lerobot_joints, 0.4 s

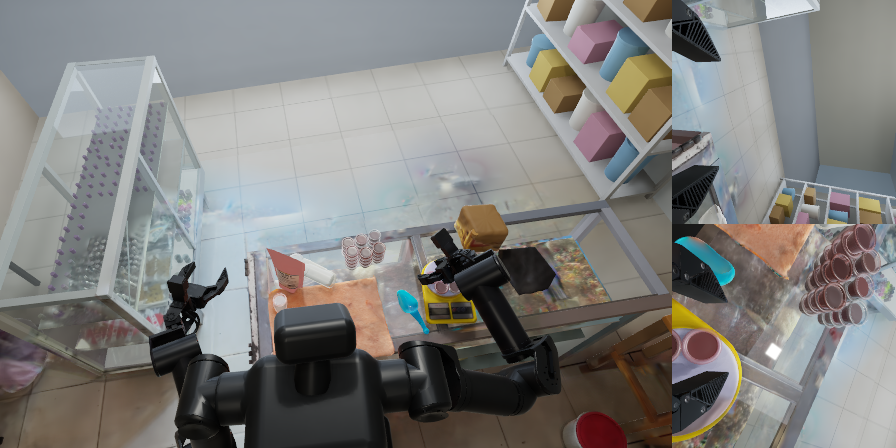R joints 3 -60 -11 -123 -29 72 42, 426 -375 93, 40 29 -87, 58 -82 -1, 75. L joints 13 7 27 -128 5 35 -39, 480 337 138, 93 -26 -27, -27 -96 0, 103. Camera -176 -46 1328, 55 -2 -84, -6 -100 -1
{"right_j1.pos": 2.9, "right_j2.pos": -59.7, "right_j3.pos": -11.3, "right_j4.pos": -122.5, "right_j5.pos": -29.0, "right_j6.pos": 72.3, "right_j7.pos": 42.0, "right_grip.pos": 73, "left_j1.pos": 13.4, "left_j2.pos": 6.8, "left_j3.pos": 27.3, "left_j4.pos": -127.8, "left_j5.pos": 5.2, "left_j6.pos": 34.7, "left_j7.pos": -38.8, "left_grip.pos": 100}

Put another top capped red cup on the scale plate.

{"right_j1.pos": -24.9, "right_j2.pos": -54.6, "right_j3.pos": 8.9, "right_j4.pos": -125.9, "right_j5.pos": -32.1, "right_j6.pos": 87.7, "right_j7.pos": 37.7, "right_grip.pos": 69, "left_j1.pos": 13.4, "left_j2.pos": 6.8, "left_j3.pos": 27.3, "left_j4.pos": -127.8, "left_j5.pos": 5.2, "left_j6.pos": 34.7, "left_j7.pos": -38.8, "left_grip.pos": 100}
